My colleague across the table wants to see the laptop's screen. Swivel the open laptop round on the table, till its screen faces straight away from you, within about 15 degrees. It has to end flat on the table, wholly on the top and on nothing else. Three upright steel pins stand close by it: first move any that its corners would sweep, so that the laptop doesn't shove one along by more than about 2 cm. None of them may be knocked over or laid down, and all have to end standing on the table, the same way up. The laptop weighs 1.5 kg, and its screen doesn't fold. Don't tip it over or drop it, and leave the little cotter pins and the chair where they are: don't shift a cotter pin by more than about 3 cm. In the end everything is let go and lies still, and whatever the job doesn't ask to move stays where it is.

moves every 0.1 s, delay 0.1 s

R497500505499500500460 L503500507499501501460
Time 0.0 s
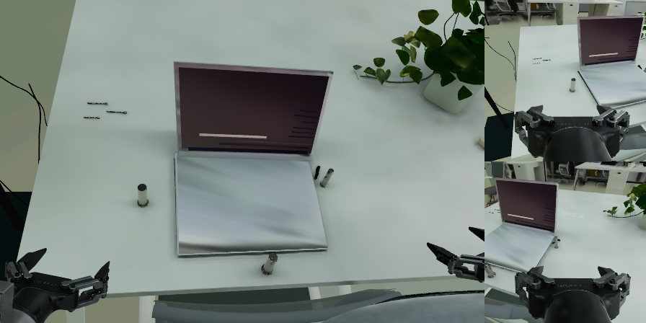C552 R624662341467556577592499540102e639625194 L463664318515558580599495486102e477616172

R495501510499500500460 L505501514498502502460
R490501517499500499460 L514500524497504503460e457507521
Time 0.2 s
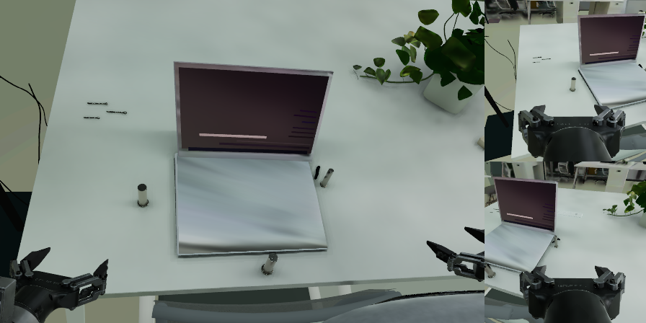C552 R624662342468556576592500539083e640626196 L463665319515560579599495485084e474616173

R487503521498500499477e528508523 L520501528495505503477e441500529
R485501521498499499489e532505525 L524501526495506503489
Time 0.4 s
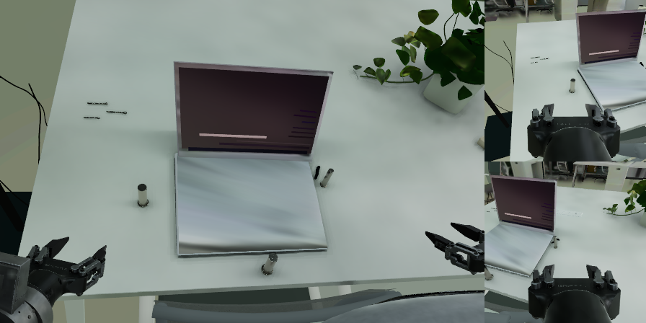C552 R622663346469558576592500538058e643628199 L466665325515562577599497483059e465617177

R485505519497498498500 L527503520496506504500
R485506521497499499500 L531506515495506504500
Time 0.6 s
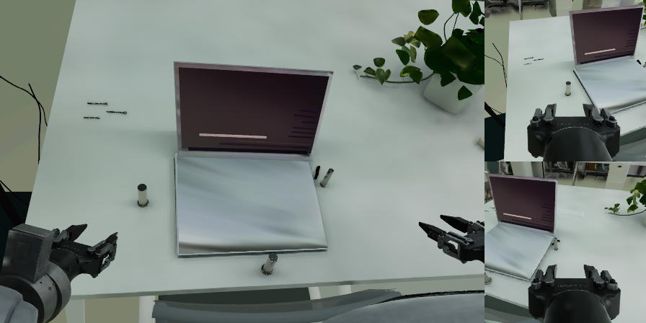C552 R618664351469560574592499539051e652628206 L471665331516566574598499479052e447613187

R485507521497499499500e560477536 L534507514494506503500e434468556
R485510518497499498500 L535507511495506504500e445474561
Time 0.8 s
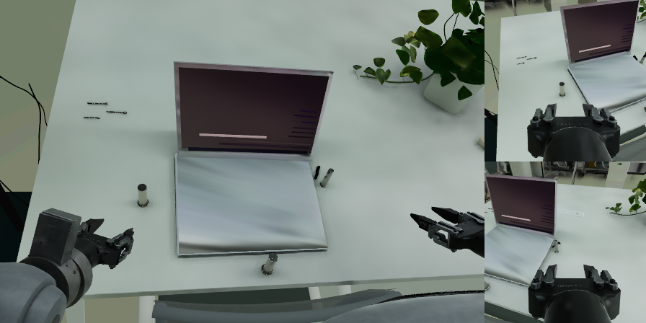C552 R616664354470561574593500538051e659626211 L476666334517568571597500476052e437609194

R484511518497499498500 L536507508495507504500
R484510518497499498500e536488544 L537507506495507503500
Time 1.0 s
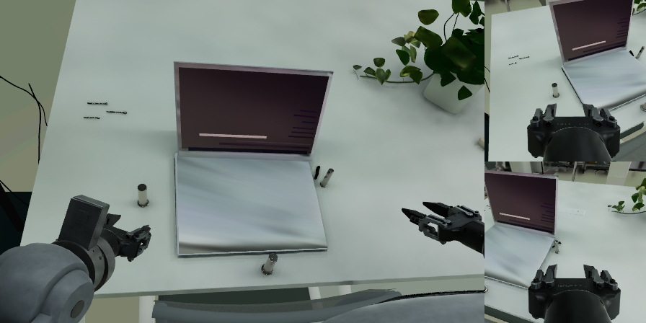C552 R613666358470562572593500538051e668623219 L483668336518572567596501473052e426604206

R486511519497499498500e531489546 L535506506495506503500e474489564
R485511519497499498500 L536508502495506503500e479490566
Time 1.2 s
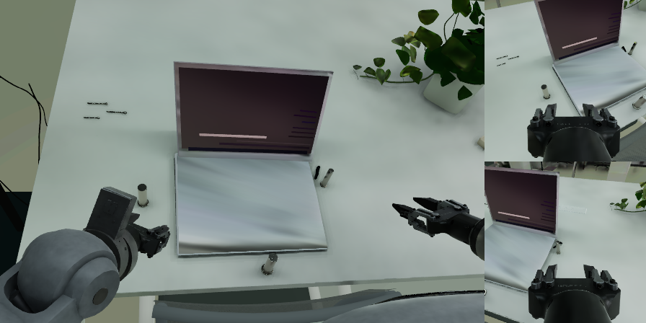C552 R610668362471564571593500538051e674621228 L491669338520574564595502469052e420603218

R486511519497499498500 L534507502496507504500
R485511519497500499500e513498542 L536509500495507503500
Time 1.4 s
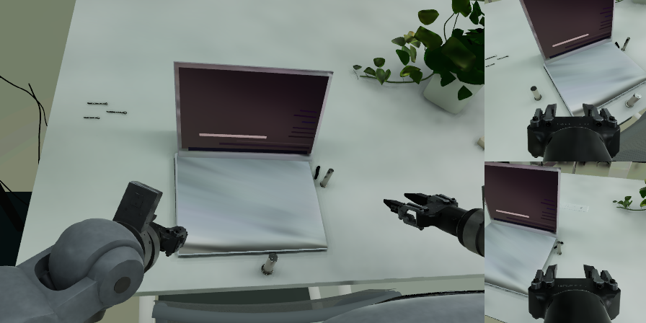C552 R606671366472567569592500538051e679621239 L500671338521578559593503463052e416602234

R486512519 L535509500495506503500e499503560
R486512518498499498500 L534509500495506503500
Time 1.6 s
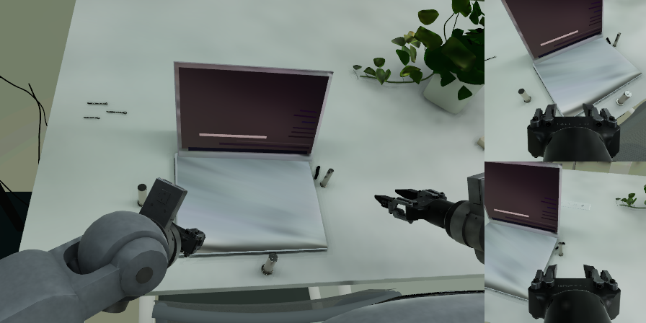C552 R603673370472568568593500538051e680622247 L507673338522581555591503459052e416603246

R486513518497500499500e506499541 L535509499496506503500
R487512519497500498500e505497542 L535510498496506503500
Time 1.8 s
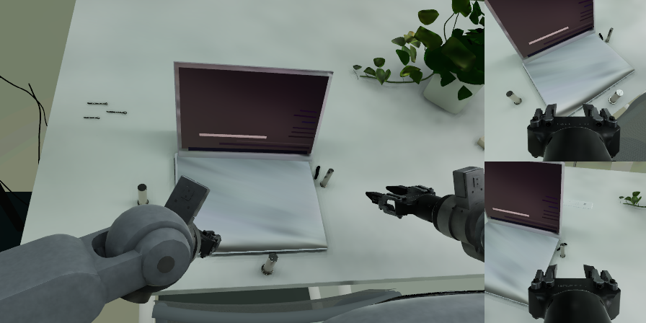C552 R600676373473570566593501538051e680622254 L514675338523583552590503456052e417605257

R488513519497500498500 L535511496495507503500e515504553
R487513519497500499500 L534512497495507503500e517503550
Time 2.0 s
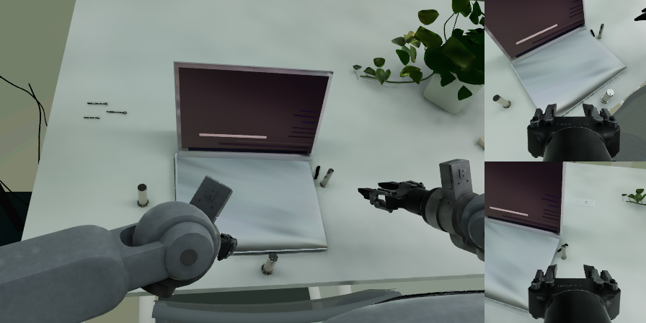C552 R598678376474571565593500538051e680622260 L520677337524584548588503452052e419606265

R486514518497500499500e495503534 L532512497496506502500
R487514518e495501534 L533513496496506502500
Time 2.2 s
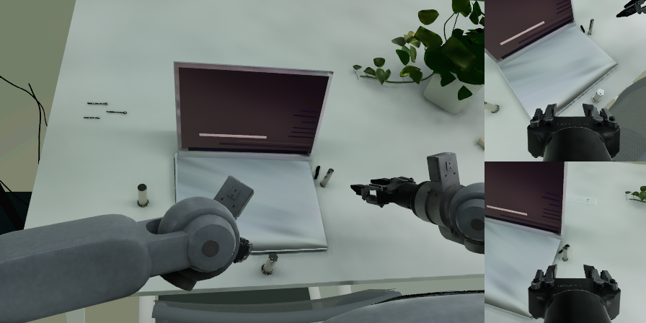C552 R595681379474573564593500537051e679624267 L527679336524586544585502448052e422607275

R493508512499500499500 L518508498497503502500e513496530
R494508509 L515508499498503501500e512493526
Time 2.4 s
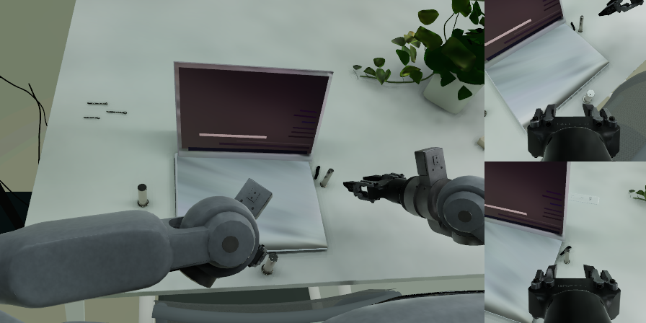C552 R593684383475574563593500538051e678624273 L534681335525588540583501444052e427608283

R492509510498501499500e496500520 L516510498498504502500
R492511510e497497523 L520510495497504501500
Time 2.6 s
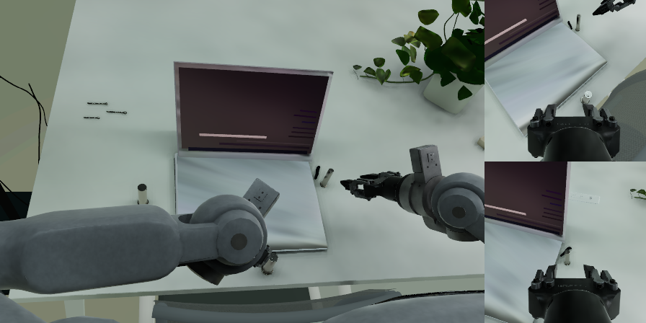C552 R592685384475574562593500537051e677625275 L536683335525589539582502443052e428608287

R495506510499500499500 L515508498498503501500
R497506507 L511507499498502501500e510489522
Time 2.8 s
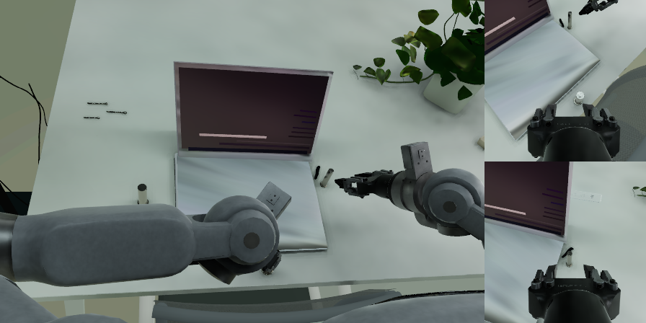C552 R590687386476575561593499537051e676624279 L541685334526590536580501440052e432609292

R496505506e501493514 L508505499e508482523
R497505504e503488515 L505504501499502501500
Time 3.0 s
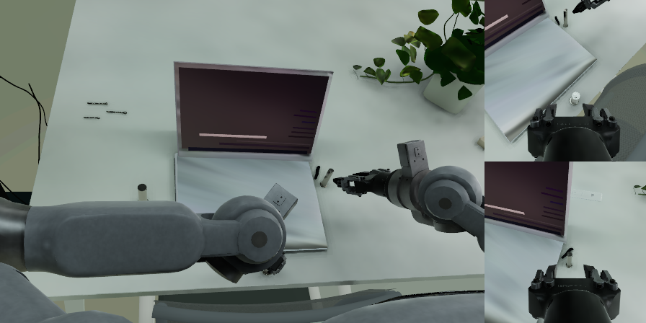C552 R588688387475576561593501537051e676624282 L542685334526590535580500440052e433607295

R501504504499500499500 L505506497
R501504504 L505505499
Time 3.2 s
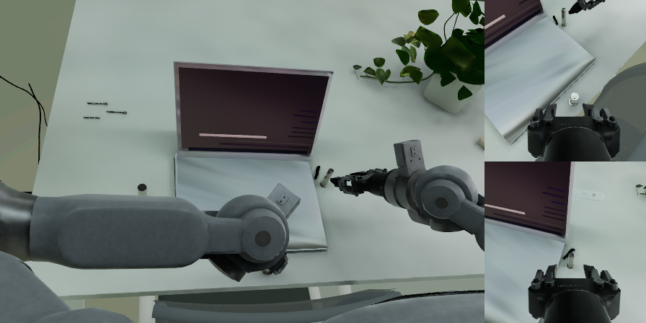C552 R588689387476576560593500537051e676622284 L544687333526591533579500439052e434606297

R500503504e502491511 L505505499499501501500e507483517
R498503503e503487514 L505505498e508478521
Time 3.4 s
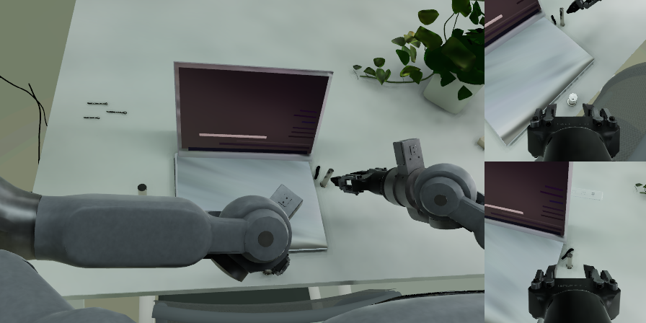C552 R588689388476576560593500537051e676622285 L544687333526591533579499439052e435605299

R501503503500500498500 L504503501500502501500
R502502502 L502503499
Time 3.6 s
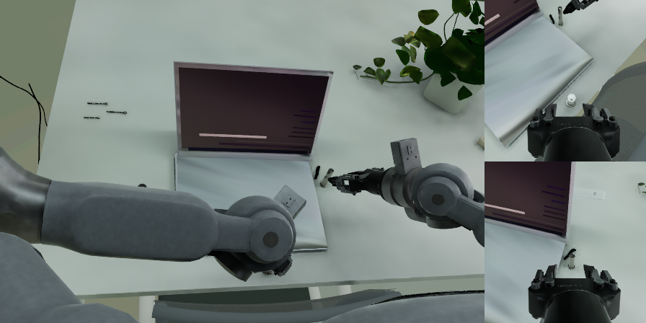C552 R588690389476576560593500537051e677620287 L545688333526591532578500438052e437601302

Re501496504 Le502495504
Re501496503 Le501495503
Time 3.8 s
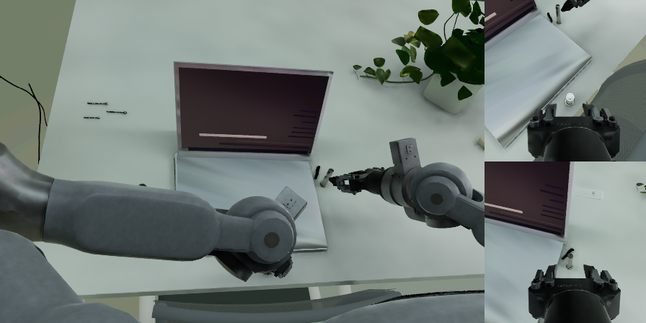C552 R588690389477577560593499537051e676619288 L546688332526591532578500437052e437600303

hold
R502500501
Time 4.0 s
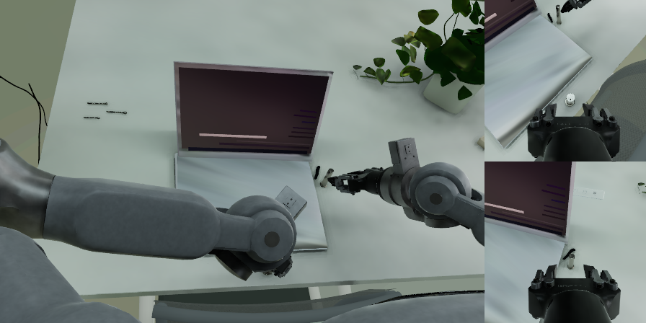C552 R587690389477577560593500537051e677619289 L546688333526591532578500437052e437599304

hold
hold
hold
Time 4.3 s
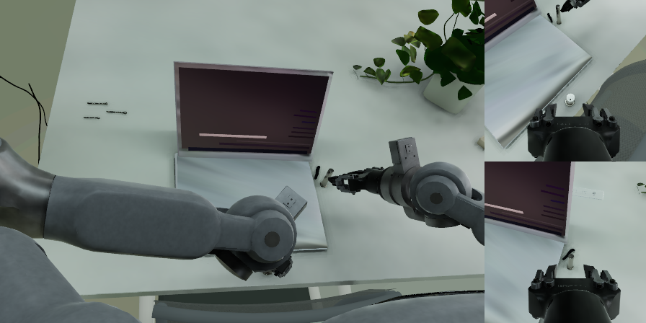C552 R588690389477577560593499537051e677619289 L546688333526591532578500437052e437599304

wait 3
R498507506500500500490 L503509502500500500490
R497514511500500500490 L505517505500500500490
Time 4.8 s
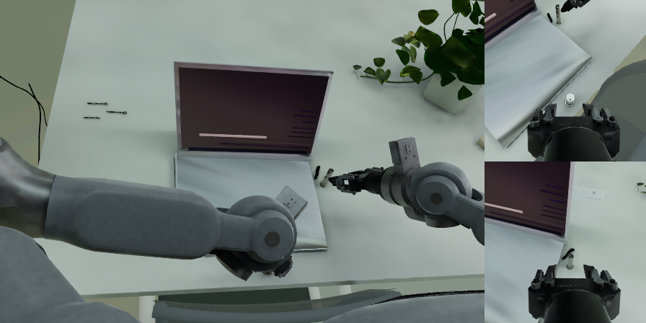C552 R588691389477577560593499537050e676619289 L546689333526591532578500437050e438600304

R494519515499500501493 L506524506500499500492e512500511
R493521516e491501519 L506527507e514498514
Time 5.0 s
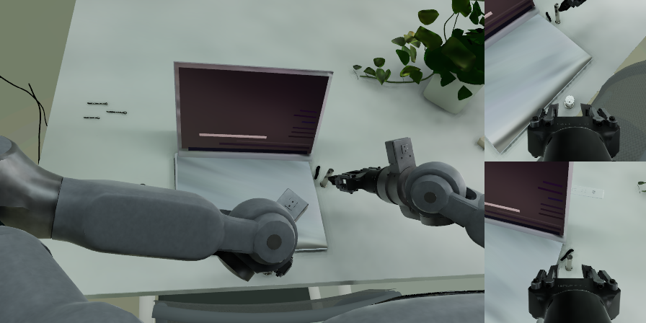C552 R587694392477577560593499537043e675620291 L548693334526591532578499437043e440601305

R496513511e496494517 L502517506
R497511509 L500514506
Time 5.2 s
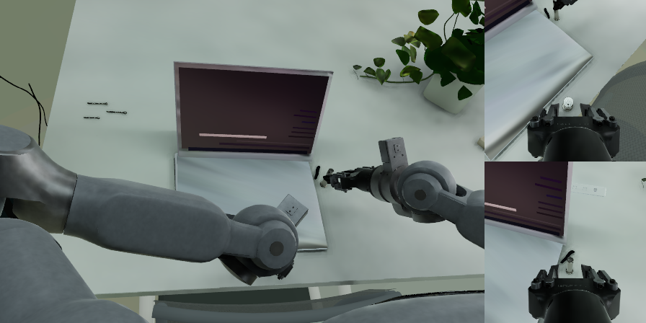C552 R586698395477577560593500536042e673620293 L549697335526591532578499438041e442600308

R495512510 L504514505e510498509
R496510507 L503512502e510494510
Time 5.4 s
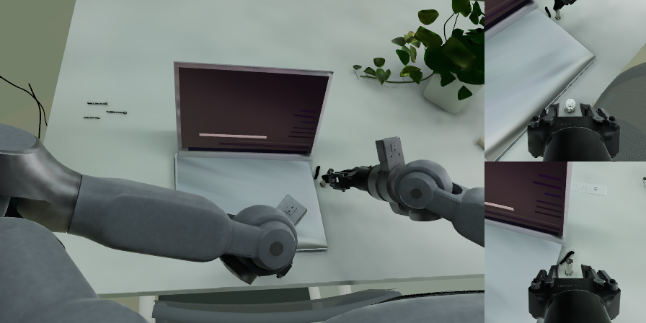C552 R586700397477577559593500537042e672620296 L550701336526591532578499438041e444600310

R497505504500500500495e498494510 L500507503
R496503504501500500495e500491511 L500505503
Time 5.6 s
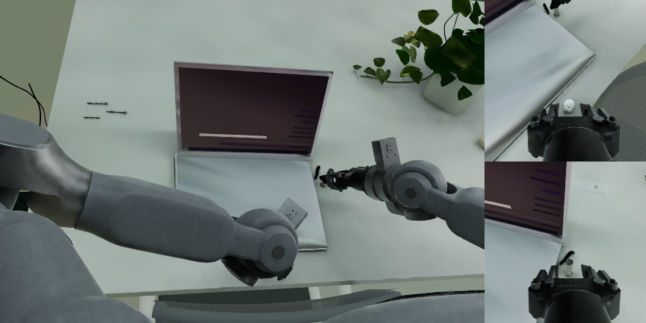C552 R585702397477577559593500536041e671620297 L550702336526591532578499438041e445599311

R499502503501500500460 L500504502500500500460
R500502500500500500462 L500502500500500500460e502496503
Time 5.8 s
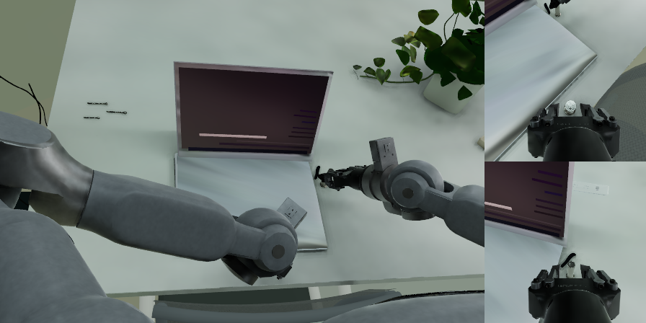C552 R585702398477577560593500537032e671619299 L550703337526591532578500438036e446599311

R500500499499500500474 L499501499500500500470e502496503
R500500500499500500488 L499500499500501501482
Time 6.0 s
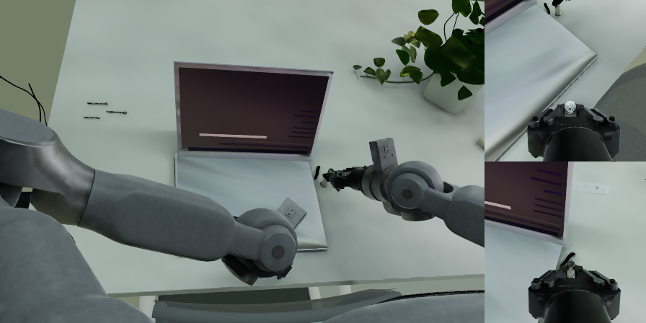C552 R585702398477577560593500536013e671619299 L550703337526591532578499438019e446599312

R499500500500500500488 L500500499500501500482
R499500500500500500488 L500500499500500500482
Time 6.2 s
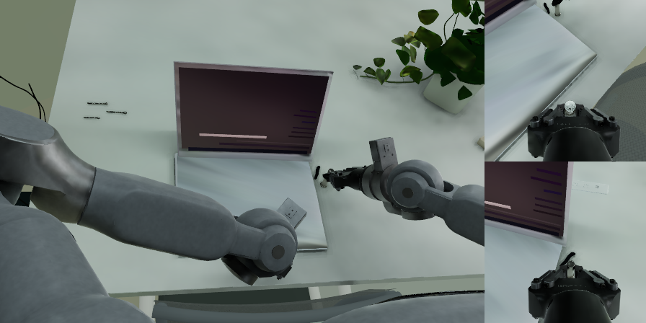C552 R585702398477577560593500537013e671618299 L550703337526591532578500437019e446598312

R499493500 L500493500
R499486500 L500486500
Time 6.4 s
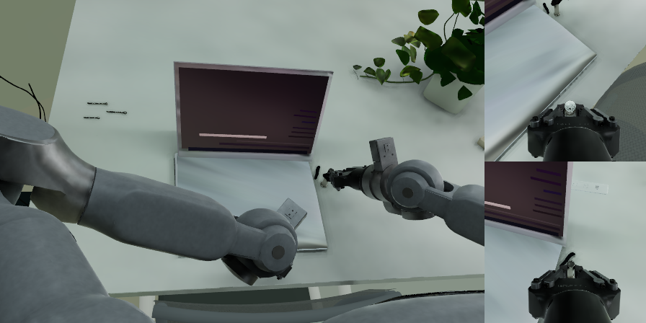C552 R585702398477577559593500536013e671618299 L550703336526591532578500438019e446598312

R499482501 L501483501
R499483502 L500484502
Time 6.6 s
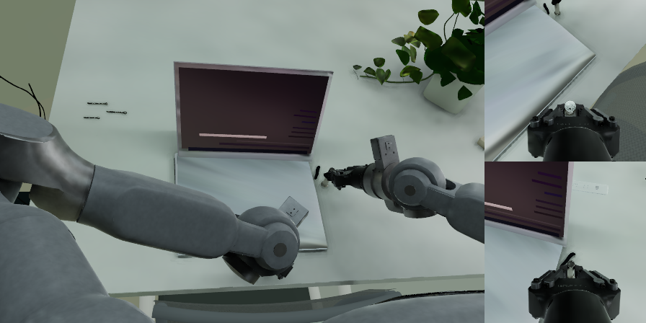C552 R585700398477577559593500536013e672618299 L550700336526591532578500438019e446597312

R499490501e504490504 L500490501e501488504
R500495501e503492504 L501495502e502490504
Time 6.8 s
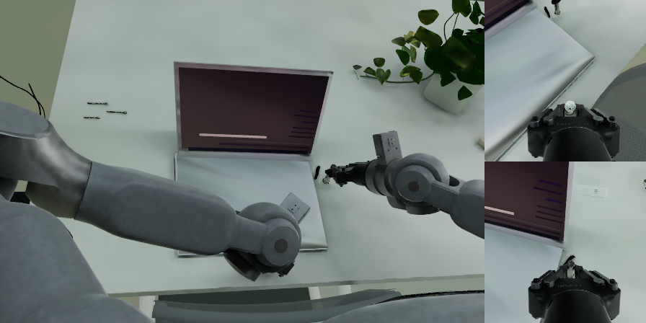C552 R585697398477577559593500536013e672616299 L550698337526591532578500438019e445595312

R501498501
hold
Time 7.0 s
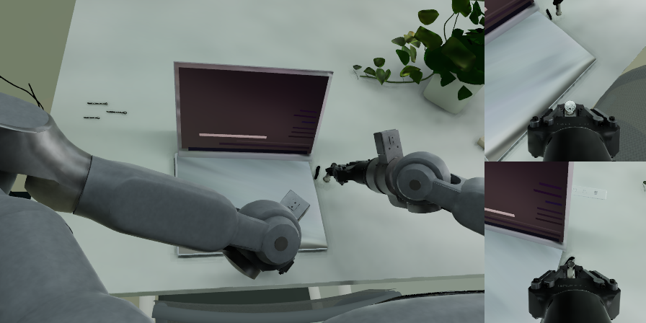C552 R585696398477577559593500536013e673615300 L550697337526591532578500438019e446594313

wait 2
R504499500 L494499499
R510499501500501500490 L486499499500499500490
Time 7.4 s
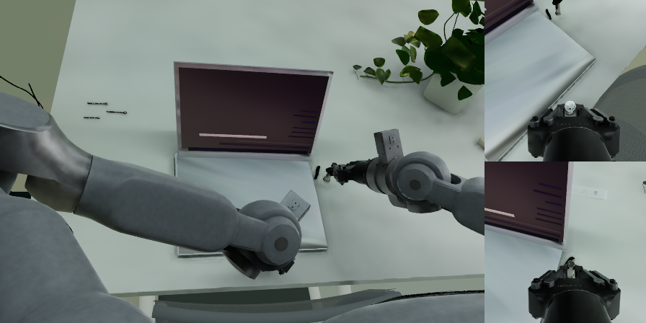C552 R585696398477577559593500537013e673615300 L550697337526591532578500438019e445593313

R520499503500503500490 L473499499500496500490
R525498504500504500490 L466498498500496500490
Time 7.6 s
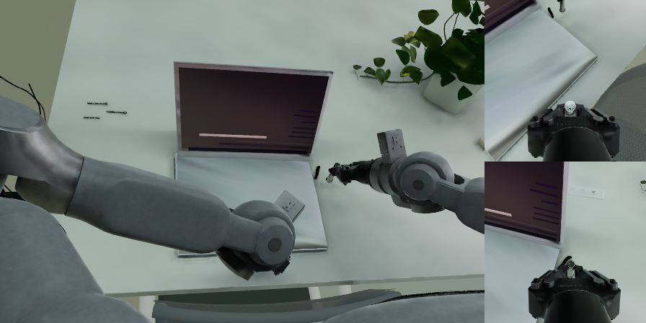C552 R588696399478577560593500536013e674614299 L546697337526591532579500439019e442592311

R524498503500504500490e509487496 L469498497499497500490
R523500503500503500490e509486497 L470498498499497500490
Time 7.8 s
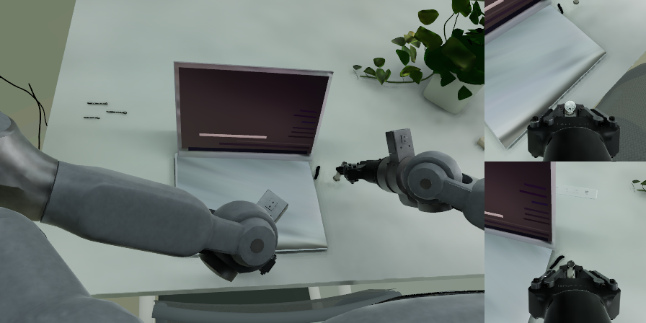C552 R592696399479577560594500533013e676612298 L539697336525591533581499441019e437591306

R526500504500503500490 L466498499500496500490e477487478
R527499504500504499490 L465499499500496501490
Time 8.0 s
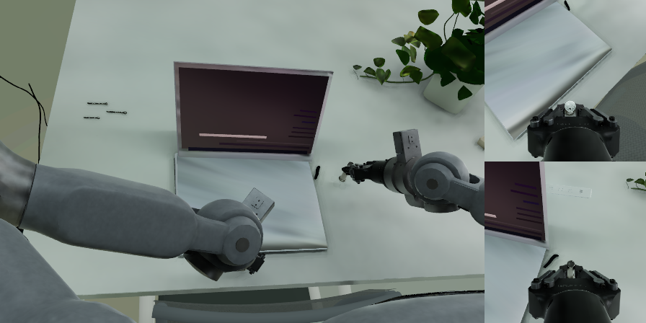C552 R597696400480577561595500531013e677609298 L533696336524591533582499443019e433589302

R527500503500504499490 L468499499500496501490
R526500504500504500490 L466499500500496500490
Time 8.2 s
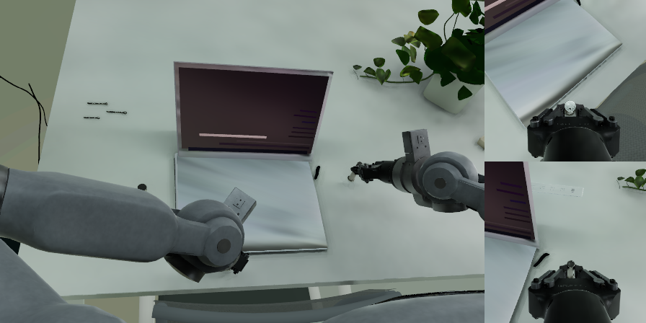C552 R602695401482577561596499529013e679608296 L526696336523591534584499445019e428586297

R526501504500504500490 L466500499500496500490
R526501503500504500490 L466501500500496500490
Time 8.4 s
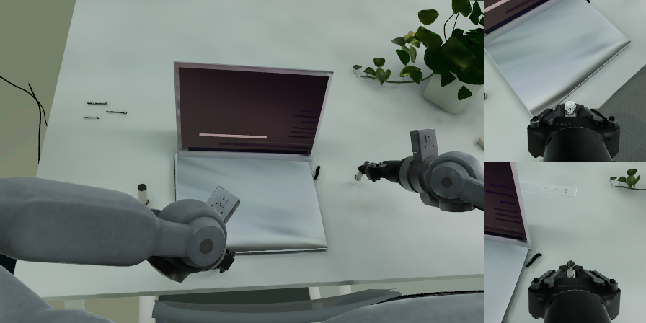C552 R607695402484577562596499526013e680606295 L519696336522591534585499448019e424584292

R526502503500504500490 L466501500500496500490
R526502503500503500490 L465501501500495501490
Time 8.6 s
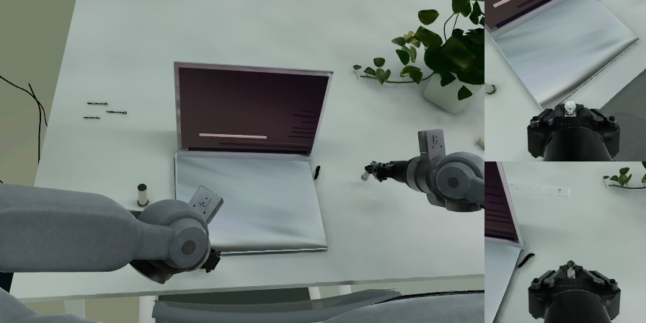C552 R612695402485577562597500524013e681605293 L513696335521591535587499450019e421583286

R526503503500503500490 L466502501500496500490
R529504504500504500490 L465503501500496500490
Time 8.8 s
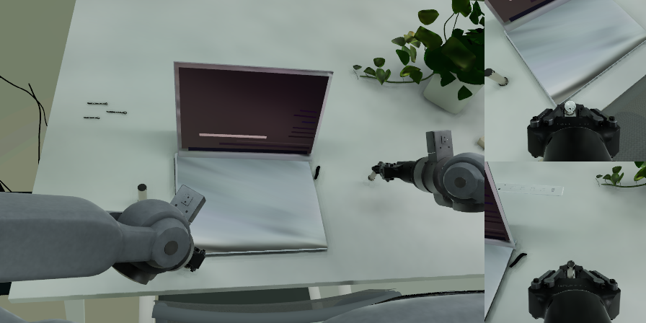C552 R616696403486577562597500522013e682604292 L506697335520591535588499452019e418581280

R526505504500504500490 L464505502500495501490
R523506503500504500490 L469505502501496500490
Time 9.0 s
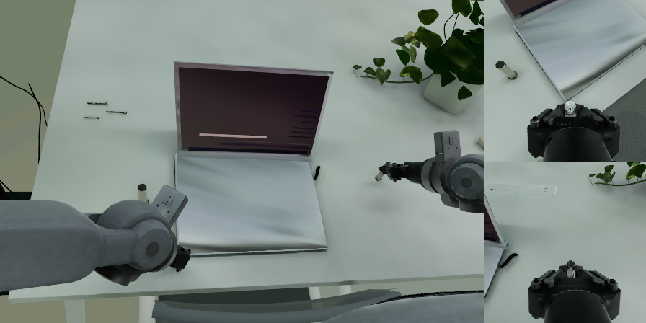C552 R622697404488577563598500520013e683603291 L500697335519591536589499455019e415580274

R519506502500503500490 L473506502500497500490
R517506501 L476506501500497501490
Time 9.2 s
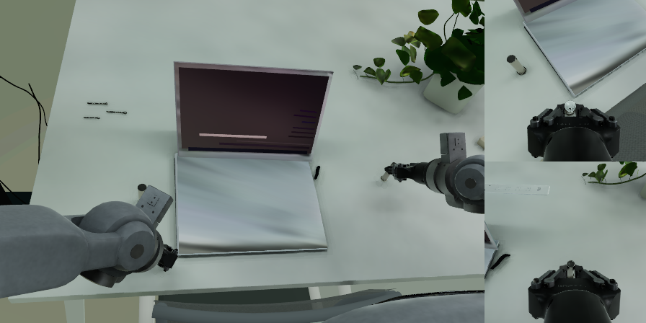C552 R626698405489577563599500517013e684603290 L493699335519591536590499457019e414579269

R514505502500502500490 L481504503501497501490
R512505501 L485504501
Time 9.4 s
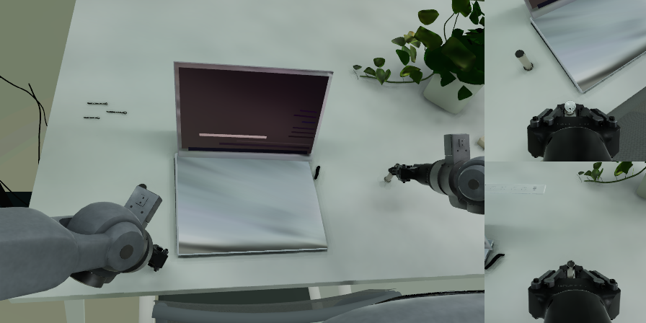C552 R628699405489577563599500516013e684602290 L490699335517591537591500458019e413579267

R507504500 L490503500
R505504500500501499490 L491504500
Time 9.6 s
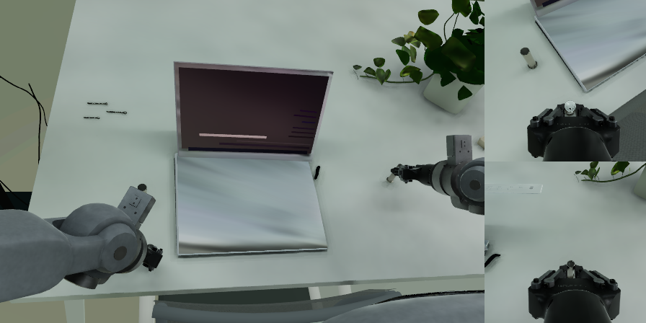C552 R630699405490577563599500516013e684602290 L488700336517591538591500459019e413578265

R505504500 L492504500500499500490
R504505500500501500490 L491505500
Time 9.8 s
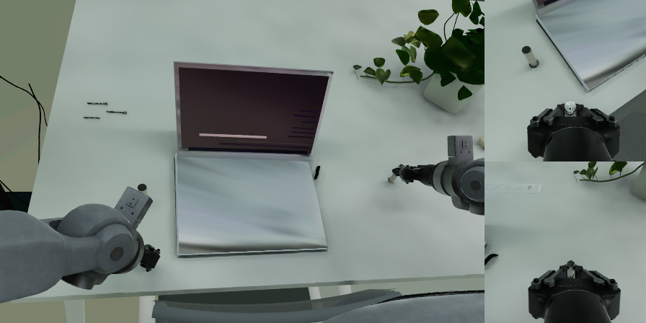C552 R632700406491577563599499515013e684602290 L486700336517591538591500459019e413578265

R503506500 L492505499499498500490
R502506500 L492505499e500497502
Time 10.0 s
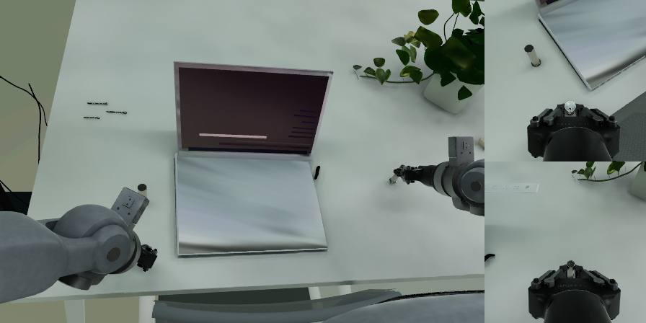C552 R632700406491577564599499514013e684602289 L485701336517591538592499460019e413578264

R501504500 L494504500e500496502
R500504500 L497503501
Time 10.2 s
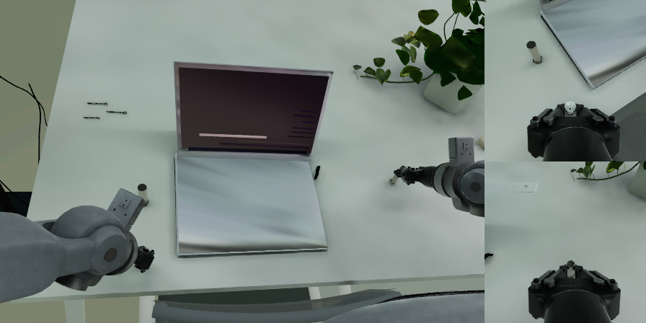C552 R633701406491577564599500514013e684603289 L484702335517591537592499461019e413578265

R499504500 L500503501
R498504499 L499502500
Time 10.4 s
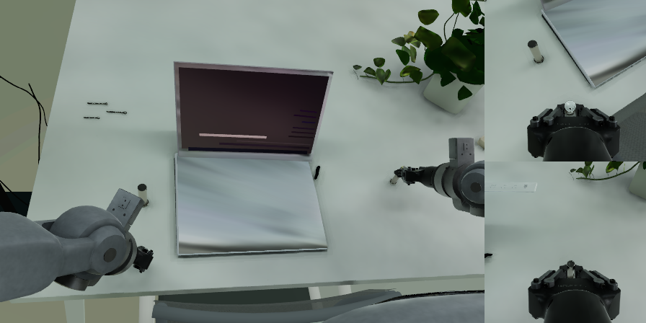C552 R633701406491577564599500514013e684603290 L484702336517591537592499461019e413578265

R498503499 L499502499
R499502500
